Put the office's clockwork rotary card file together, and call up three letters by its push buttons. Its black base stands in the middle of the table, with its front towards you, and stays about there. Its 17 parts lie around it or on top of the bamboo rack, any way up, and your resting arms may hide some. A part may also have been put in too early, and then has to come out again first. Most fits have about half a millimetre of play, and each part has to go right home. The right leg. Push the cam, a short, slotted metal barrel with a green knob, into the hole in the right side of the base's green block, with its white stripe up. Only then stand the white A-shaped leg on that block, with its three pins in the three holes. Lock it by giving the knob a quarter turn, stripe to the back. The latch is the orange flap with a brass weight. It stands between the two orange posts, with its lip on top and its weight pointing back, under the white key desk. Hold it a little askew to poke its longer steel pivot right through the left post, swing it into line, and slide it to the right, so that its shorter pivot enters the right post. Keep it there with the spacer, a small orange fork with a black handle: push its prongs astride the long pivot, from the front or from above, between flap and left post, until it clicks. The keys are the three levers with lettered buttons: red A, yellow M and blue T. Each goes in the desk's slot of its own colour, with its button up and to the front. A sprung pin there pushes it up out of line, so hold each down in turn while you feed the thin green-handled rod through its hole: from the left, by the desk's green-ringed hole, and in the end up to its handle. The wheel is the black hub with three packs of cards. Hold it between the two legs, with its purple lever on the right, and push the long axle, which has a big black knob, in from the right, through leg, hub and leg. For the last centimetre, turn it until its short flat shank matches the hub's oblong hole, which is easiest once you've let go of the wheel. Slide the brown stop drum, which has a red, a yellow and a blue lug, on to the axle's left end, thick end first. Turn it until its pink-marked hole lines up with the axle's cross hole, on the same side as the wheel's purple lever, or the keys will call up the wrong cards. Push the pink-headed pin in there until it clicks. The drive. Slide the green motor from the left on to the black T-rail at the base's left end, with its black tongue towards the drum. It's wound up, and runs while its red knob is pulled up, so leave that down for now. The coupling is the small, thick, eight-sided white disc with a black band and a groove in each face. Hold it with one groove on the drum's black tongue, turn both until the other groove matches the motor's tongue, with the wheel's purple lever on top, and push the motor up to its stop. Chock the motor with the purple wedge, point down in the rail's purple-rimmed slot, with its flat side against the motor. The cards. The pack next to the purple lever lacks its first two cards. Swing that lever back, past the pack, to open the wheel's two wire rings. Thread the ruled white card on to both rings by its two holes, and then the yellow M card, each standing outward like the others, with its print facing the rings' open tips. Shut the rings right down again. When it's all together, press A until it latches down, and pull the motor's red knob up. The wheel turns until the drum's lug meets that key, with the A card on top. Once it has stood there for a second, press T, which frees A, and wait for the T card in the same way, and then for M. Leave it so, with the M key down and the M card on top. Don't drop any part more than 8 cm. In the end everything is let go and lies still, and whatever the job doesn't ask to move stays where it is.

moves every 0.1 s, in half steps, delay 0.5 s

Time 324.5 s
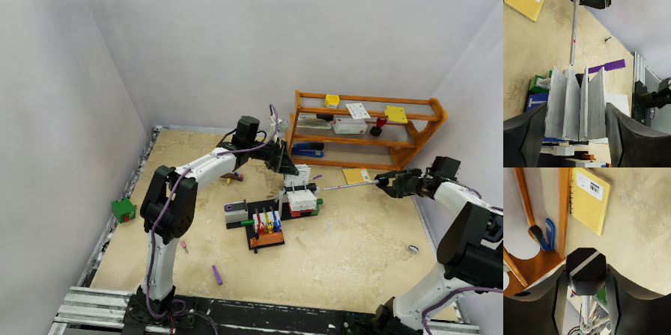C553 R617681378486571569514570430038 L535657372597524500515439423059

hold
hold
L498498502
L498500504502500496490
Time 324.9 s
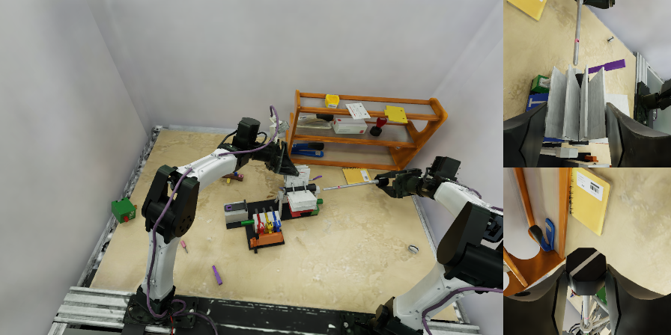C553 R617681378486571569514570430038 L536659373597525501516438423059

L496502504
L496504504
L494506504502500496490
L492508507
L490512507502500496490
L490516505
L492518503502500496490
L492520503
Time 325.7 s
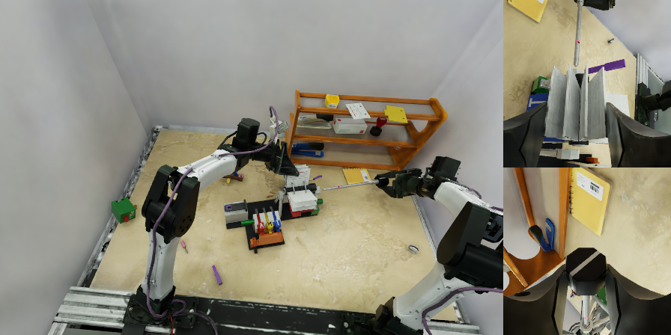C553 R617681378486571569514570430038 L536659373597524501516439423059

L492514503
L492512505500502496490
L492512505
L492514503
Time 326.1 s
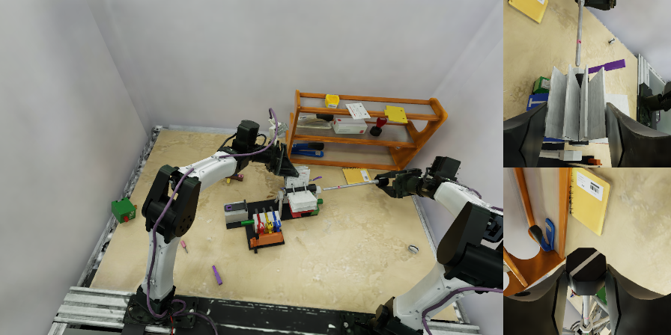C553 R617681378486571569514570430038 L536660373597523502516439422059

L492512503
L492510503
L492508503
L492510503
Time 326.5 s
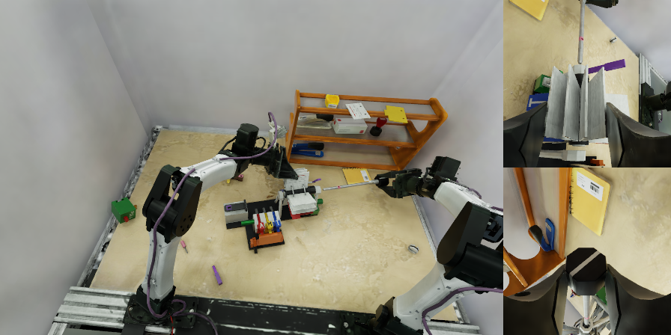C553 R617681378486571569514570430038 L536663373598522502515439422059

L494508502
L494508502
L496504500
L498496500
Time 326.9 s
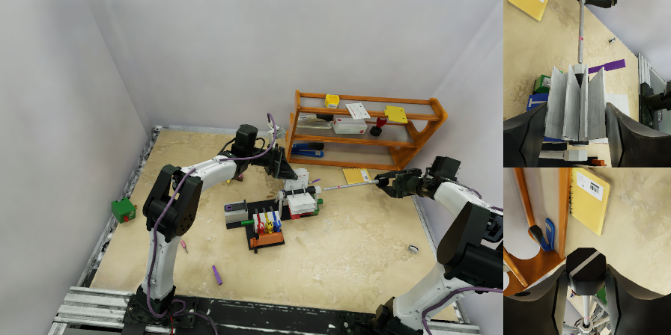C553 R617681378486571569514570430038 L535663373598521501514439422059

L498492498
L500492498
L500492498
L500492498
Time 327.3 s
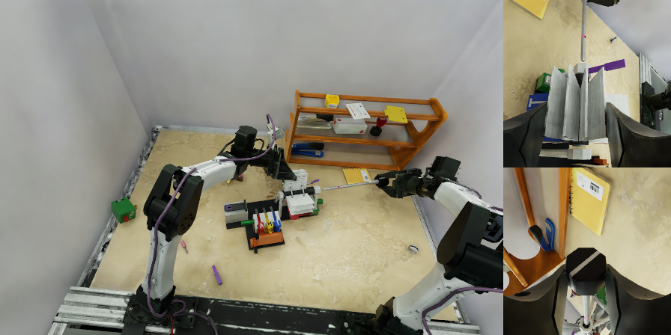C553 R617681378486571569514570430038 L535665373598521501515438423059

L500492498
L500492500
L500492500
L500494500
L498492500
L498490500
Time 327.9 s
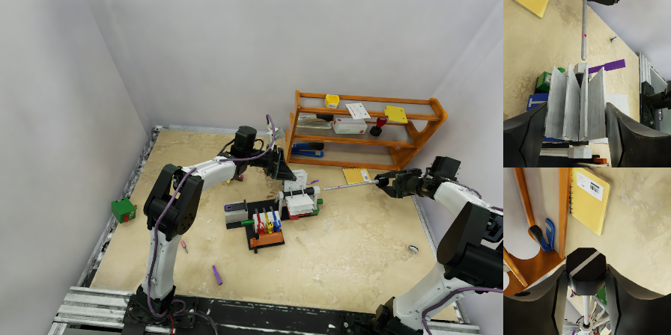C553 R617681378486571569514570430038 L535665373598521501514438423059

L498490498
L498492498
L498492498
L498492498
L498492498
L500492498
L500492498
L500492498
L500492498
L500492498
L500492500
L500492500
L500494500
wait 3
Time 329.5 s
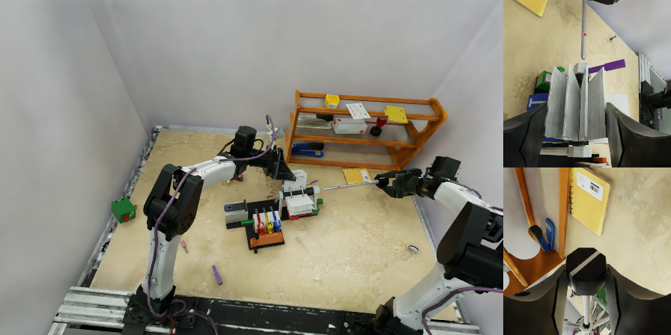C553 R617681378486571569514570430038 L534665373598521501514438423059

hold
R494500498
R486498497500502500490
R480500496
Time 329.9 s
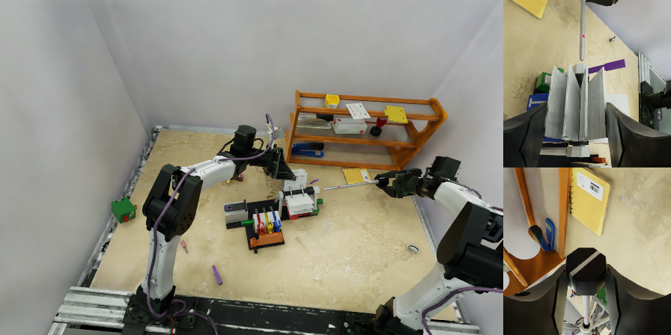C553 R617681378486571569514570430038 L534664373598521501514439422059

R473500494
R467502490
R465504489
R467506486
R469508486
R471508488
R473508490
R475508492
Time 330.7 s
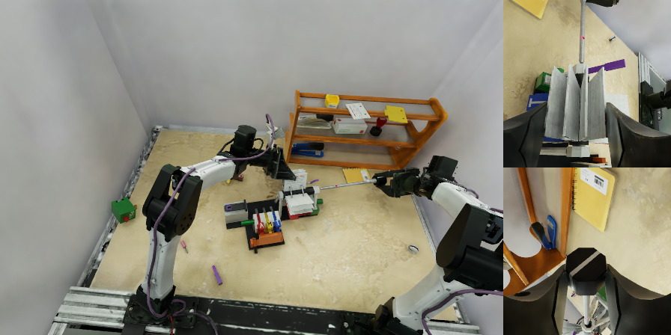C553 R614680378486571570514571431038 L534664373598521501514439422059

R475508490
R477508490
R477508490
R481506491
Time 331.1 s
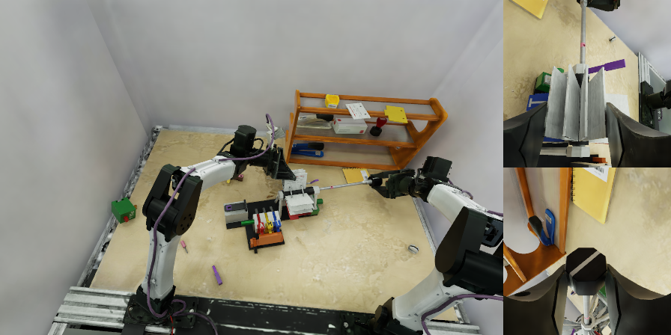C553 R610680377486571569514571431038 L534664373598521501514439422059

R481508491
R479508492
R481508489
R485508491
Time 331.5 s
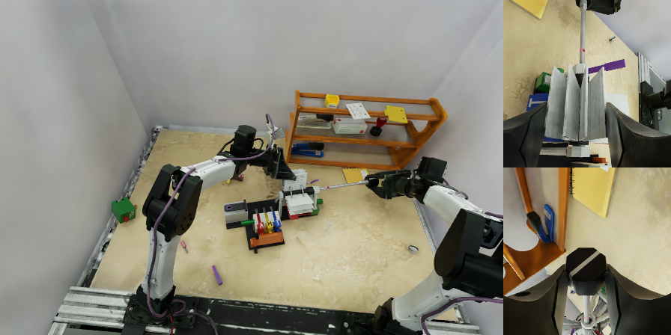C553 R607680376486571569514571431038 L534664373598521501514439422059

R491508493
R496508494
R496508494
R496508494
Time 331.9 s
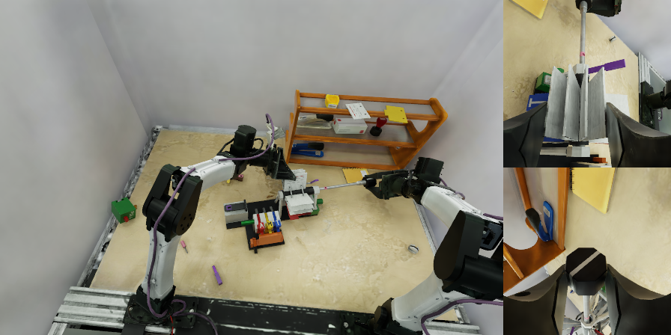C553 R605680376487571569514571431038 L534664373598521501514439422059

R496508494
R496504496
hold
hold
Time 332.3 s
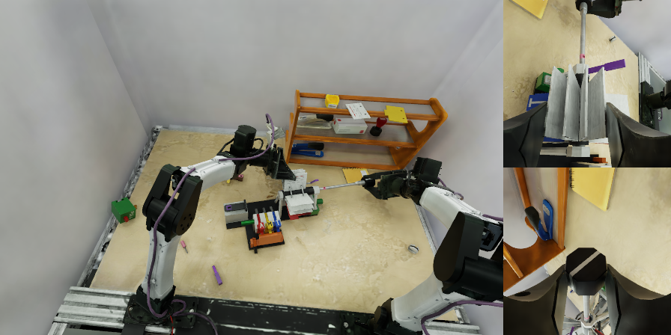C553 R604680376487571569514571431038 L534664373598521501514439422059

hold
hold
hold
R496502498
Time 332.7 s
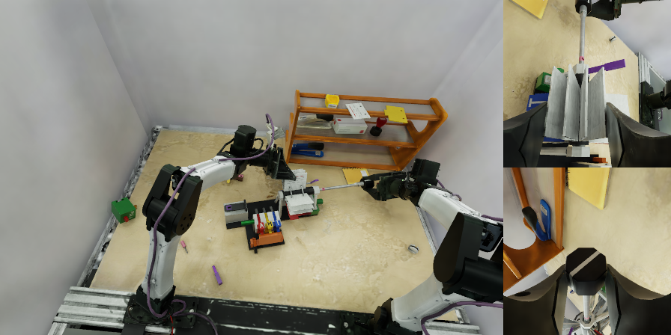C553 R603681375487571569513570430038 L534664373598521501514439422059

R492502499 L500502500
R488500499
R488500499
R474500496500502502490
R461500493
R449502490
R445500492
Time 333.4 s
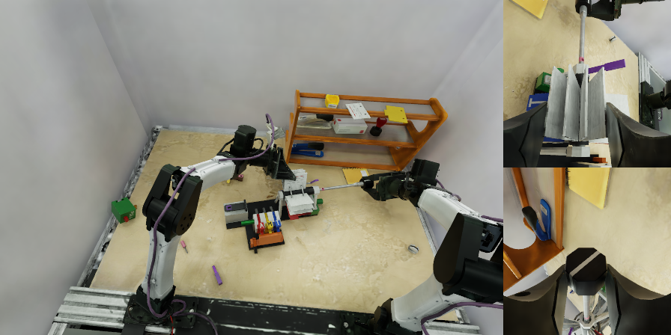C553 R602681375487571569513570430038 L534664373598521501514439422059

R449500492
R451502492
R451502490498502500490
R453502490
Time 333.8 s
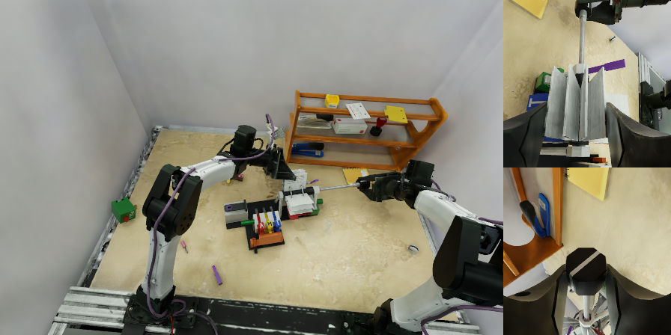C553 R598681374487571569513570430038 L534664373598521501514439422059

R463502493498500500490
R475504494
R482506495498498504490
R484506495
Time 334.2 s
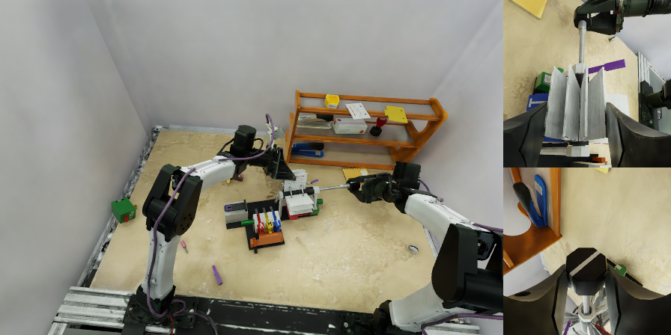C553 R589681372487571569513571430038 L534664373598521501514439422059

R482506495496496504490
R477504494496496504490
R475504494496494504490
R479504494496496504490
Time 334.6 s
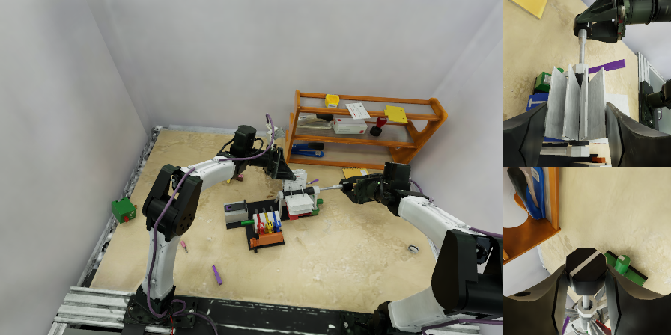C553 R583681371487571569513570430038 L534664373598521501514439422059

R477506492496494504490
R475506492496494504490
R473506490496494504490
R471506490496494506490
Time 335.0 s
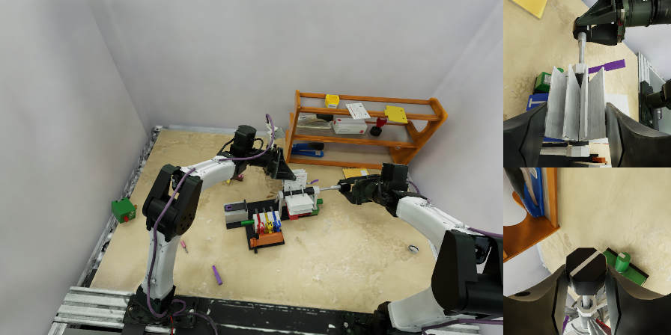C553 R581681371486571569513570430038 L534664373598521501514439422059

R473506490496494506490
R475506492496494506490
R475506492496494506490
R475506492496494506490
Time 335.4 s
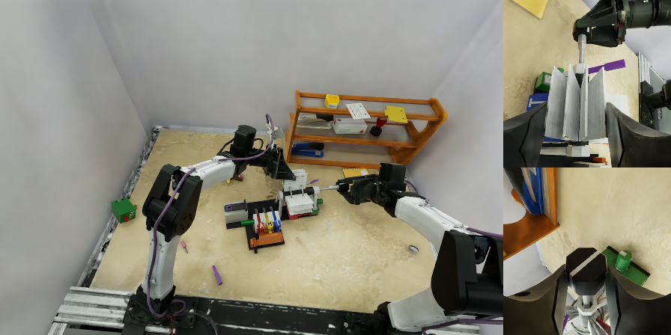C553 R580681371486571569513570430038 L534664373598521501514439422059

R475506492496494506490
R477506494496494506490
R485504493496494504490
R496504494498496504490
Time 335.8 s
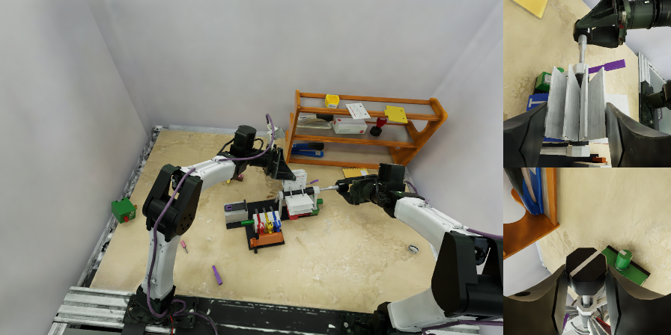C553 R580681371486571569513570430038 L534665373598521501514439422059

R498504494
R498504496
R498504496
R498504496
R498504496
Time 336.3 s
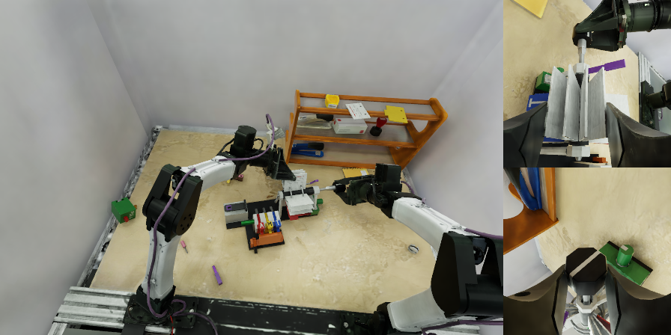C553 R577681370485571568513570430038 L534665373598521501514439422059

R498504496
R498502498
R498502498
hold
R498504498
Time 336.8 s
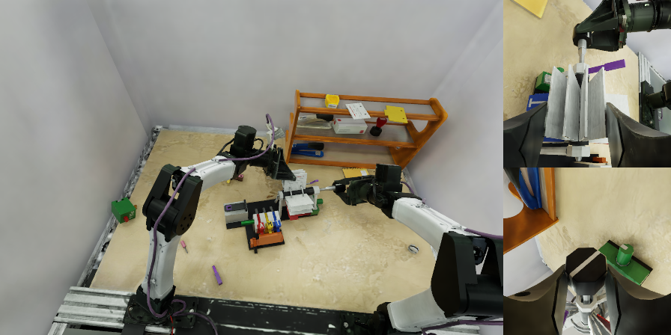C553 R577681370484571568513570430038 L534665373598521501514439422059

hold
hold
R488502497
R478500496498498502490
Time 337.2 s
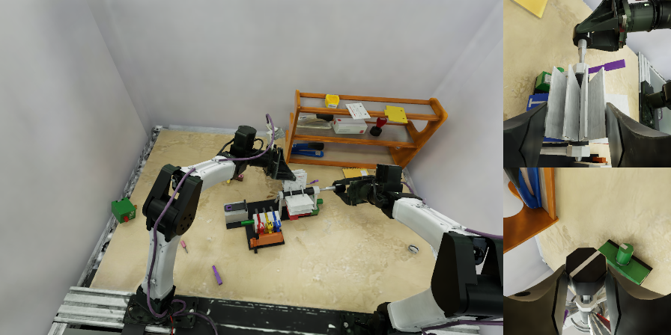C553 R577681370483571568513570430038 L534665373598521501514439422059

R469500494
R463500493
R465500493
R473500494
R475498494
R475498494500502498490
R475498494
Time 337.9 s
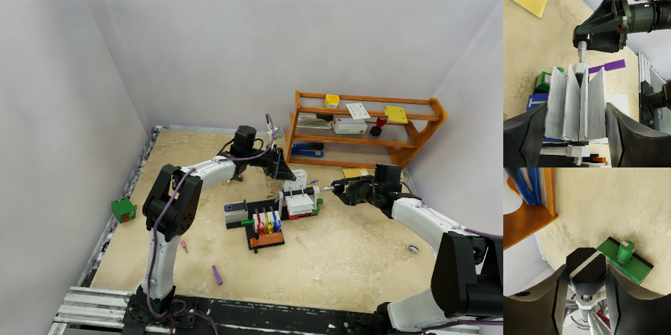C553 R575681370481571568513570430038 L534665373598521501514439422059

R481496493
R488496495
R490496495
R492496497
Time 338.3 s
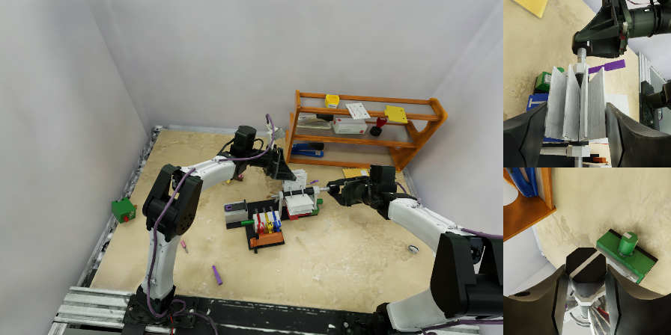C553 R571681369479571567513570430038 L534665373598521501514439422059

R492496497
R492496497
R494496496
R496498496
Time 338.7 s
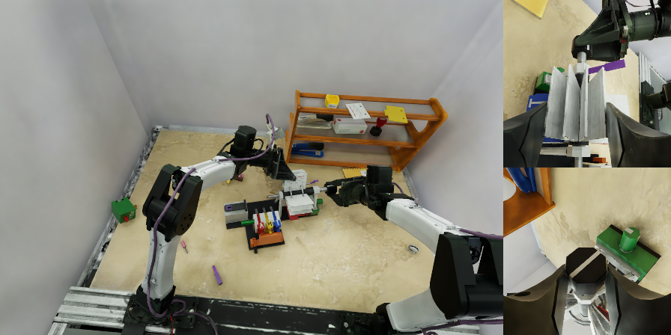C553 R569681369478571567512570430038 L534665373598521501514439422059

R504498500
R508498501
R510500501
R510500501
R510500501
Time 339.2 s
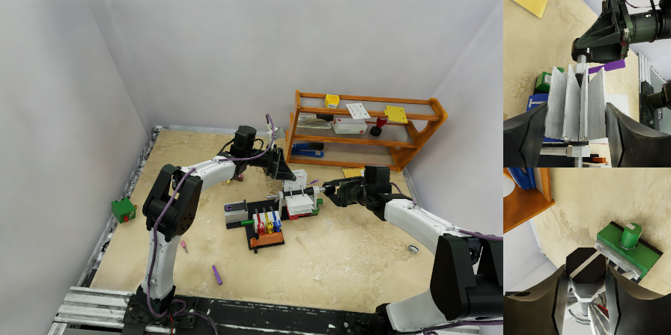C553 R567681368478571567513570430038 L534665373598521501514439422059

R510500501
R510500501 L500500502500500500523
R508500501 L500500502500500500523
R508500503 L500500502500500500521
R508500503 L502508496
R506500504 L501512490494500504500
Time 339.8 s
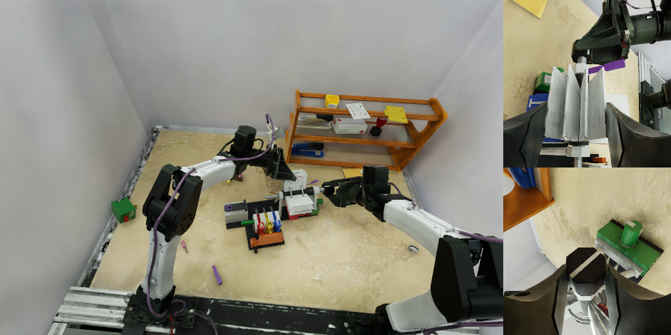C553 R567681368479571567513570430038 L534665373598521501514439422059

R506500504 L503512490494500504500
R504500502 L501512492494500504500
R504500502 L481510491494500504500
L467506490494502502500
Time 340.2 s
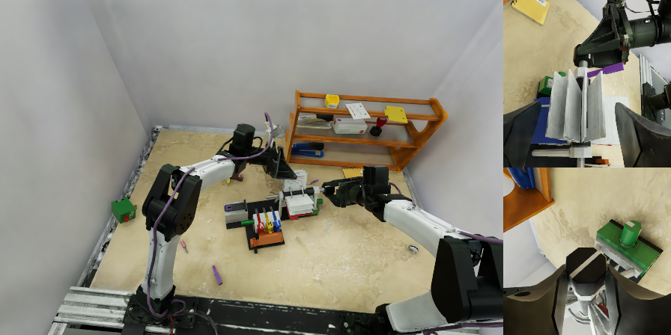C553 R567681368479571567513570429038 L534663374598519502513441420081

L457502489494502502500
L463500487
L465490489
L471482488
L473482488
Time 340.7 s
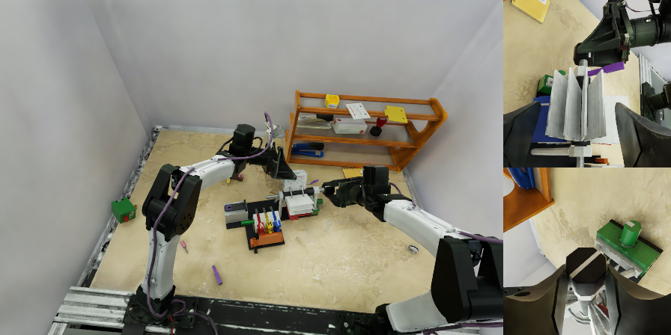C553 R567681368479571567513570429038 L534664374598520501514439422082

L471486488
L471488488504500500500
L473490488
L475490488
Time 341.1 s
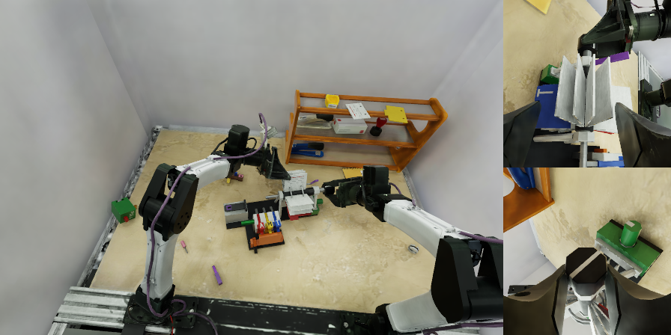C553 R567681368479571567513570429038 L529665374598521501514437424082

L483488491
L487492489
L491494489
L491494487
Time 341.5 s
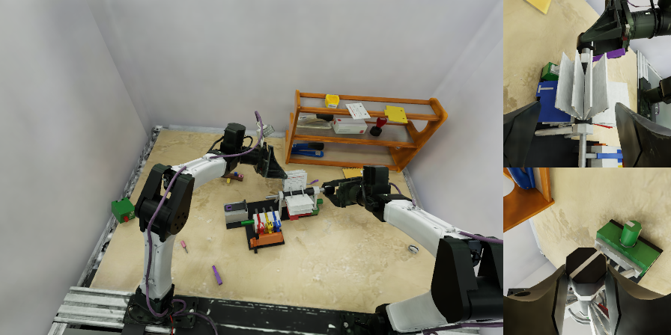C553 R567681368479571567513570429038 L526664374598521502515437424082

L491494489
L491494489
L493492490
L496494494
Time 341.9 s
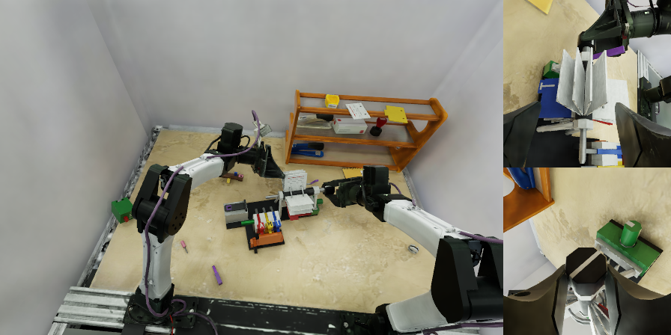C553 R567681368479571567513570429038 L524663374598521502515438423082

L498498496
hold
L500506500
hold
hold
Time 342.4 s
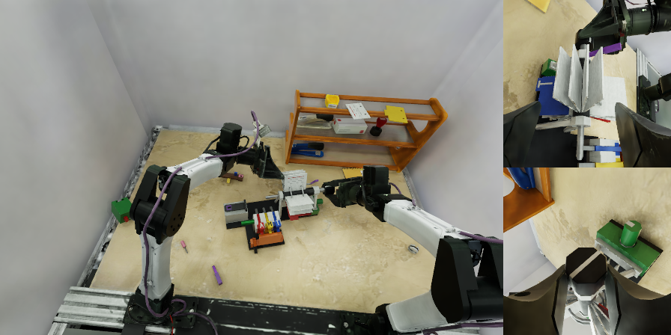C553 R567681368479571567513570429038 L524662373598520501514439422082

hold
R492502495498496502490
R485504491496494504490
R481506487492494505490
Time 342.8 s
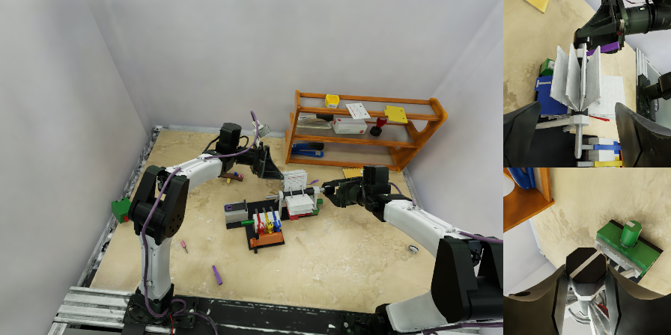C553 R567681368479571567513570430038 L523662373598520501514439422082

R477506486488494503490
R473500492488494503490
R472492500490494503490
R468494498496494504490
R466496497503494508490
R463504493503494510490
R463508487501494510490
R465512483499496508490
R463508485497496508490
R459506487492494507490
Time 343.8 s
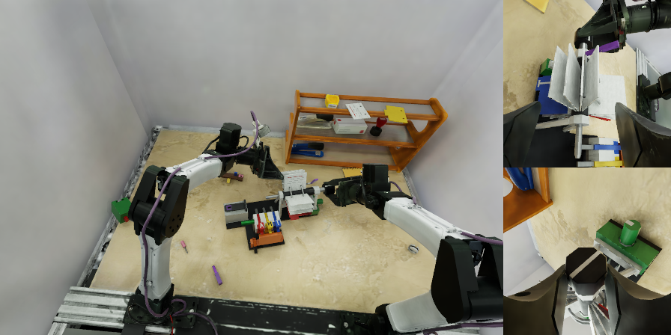C553 R567680368481573566514568428038 L523662373598520501514439422082

R459504489492494507490
R463504489492494507490
R467504490492494507490
R469504490492494507490
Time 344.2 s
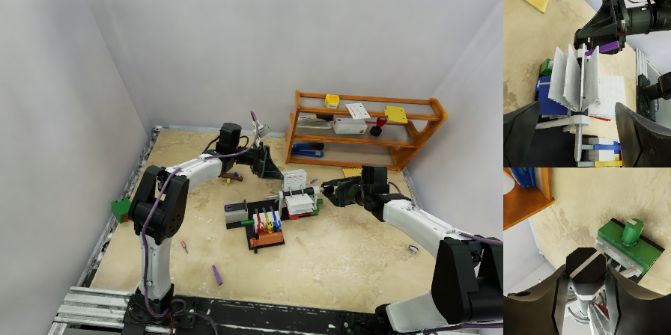C553 R566680368480571567514570430038 L523662373598520501514439422082

R469504490492494507490
R469504490492494507490
R471502492494494506490
R477502492494494506490
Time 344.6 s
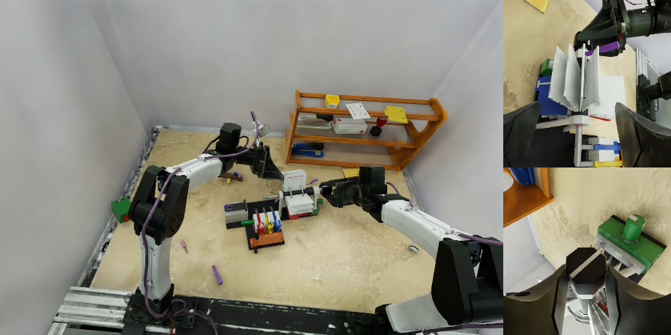C553 R565680367480571567514570430038 L523662373598520501514439422082

R481502493496494506490
R484502495496494506490
R486502495498494506490
R488502495498494504490
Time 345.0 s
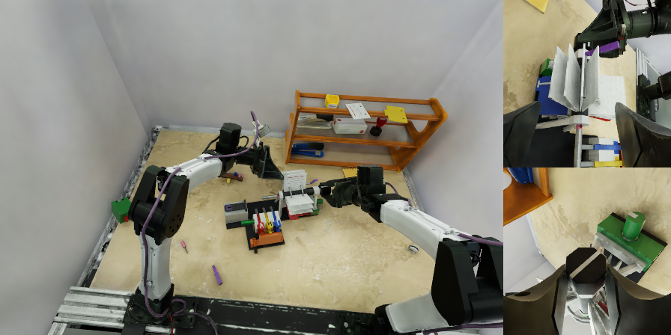C553 R563680367480572566513569429038 L523662373598520501514439422082

R492500495498496504490
R492500497498496504490
R492500497498496504490
R492500497498496504490
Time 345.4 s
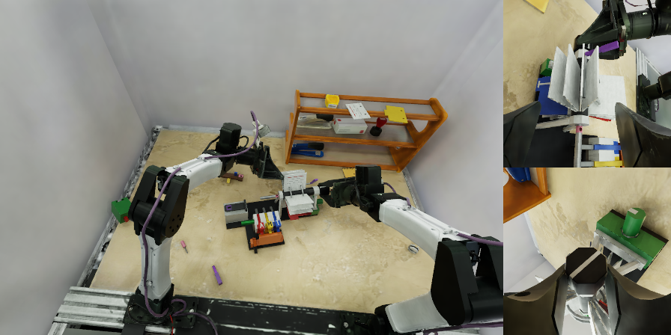C553 R562681367480573565513568428038 L523662373598520501514439422082

R492500497
R492500497
R492500497
R492500497
R494500496
R494500494
R494500494 L478520502509508509481
R494500494 L454542504515518519481
R494500496 L454544502515518519485
R494500496 L440552499518524523486
R494500496 L431558489518528527487
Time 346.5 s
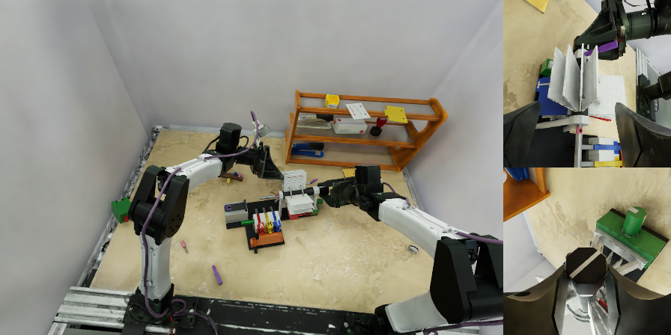C553 R562681367479573565513568428038 L523662373598520501514439422082

R494500496 L447544484514526521490
R494500496 L437542487516528523495
R494500496 L429542487518530525500
R494500496 L443534490516526521500
